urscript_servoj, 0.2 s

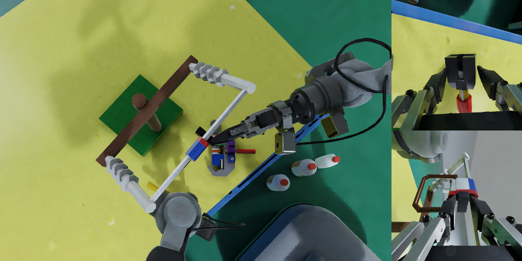R joints -115 -50 49 106 -4 18 56, 503 4 417, 35 93 8, -7 -6 100, 25. L joints -16 -49 70 -95 17 -17 72, 442 158 44, 2 1 -100, -27 96 0, 47. Camera 463 91 957, 14 -13 -98, -67 -74 0
servoj([-2.0111, -0.8791, 0.8576, 1.8514, -0.0649, 0.3169, 0.9792]) # right
rq_move(192) # right
servoj([-0.2709, -0.8604, 1.2256, -1.6578, 0.3047, -0.2990, 1.2565]) # left
rq_move(135) # left

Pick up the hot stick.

servoj([-0.2697, -0.8723, 1.2296, -1.6345, 0.3103, -0.3153, 1.2475]) # left
rq_move(251) # left
